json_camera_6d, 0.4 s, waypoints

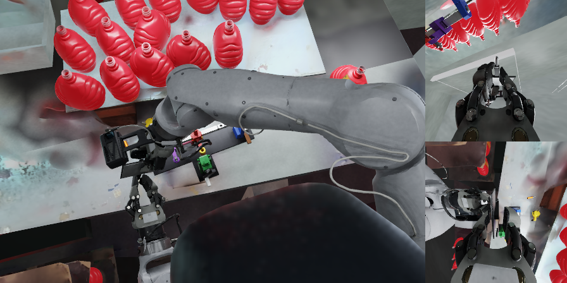R -160 50 779, -50 54 67, -35 -84 41, 30. L -179 93 829, -26 -95 17, -89 16 -42, 9. Camera 1042, 0 -32 -95
{"right": {"position": [-0.160, 0.050, 0.779], "rotation": [-0.791, 0.026, -0.612, -0.347, -0.842, 0.412], "gripper": 0.030}, "left": {"position": [-0.179, 0.093, 0.829], "rotation": [-0.371, 0.263, 0.891, -0.893, 0.163, -0.420], "gripper": 0.009}}

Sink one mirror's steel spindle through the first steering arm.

{"right": {"position": [-0.163, 0.054, 0.782], "rotation": [-0.785, 0.024, -0.619, -0.351, -0.841, 0.413], "gripper": 0.000}, "left": {"position": [-0.179, 0.093, 0.829], "rotation": [-0.370, 0.264, 0.891, -0.893, 0.163, -0.419], "gripper": 0.000}}
